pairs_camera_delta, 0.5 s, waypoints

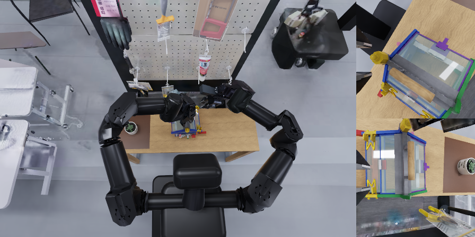R 150 -83 1127, -50 30 81, -5 -95 32, 25. L 51 24 1089, 6 49 87, 82 -52 23, 35. Camera 1354, 0 -32 -95

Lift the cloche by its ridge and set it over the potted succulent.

R: position x=+0 y=+0 z=+0 rotation rx=-0.1 ry=+0.0 rz=+0.0 grip=+1 | L: position x=-7 y=-19 z=-10 rotation rx=-11.7 ry=-8.3 rz=-29.1 grip=-1
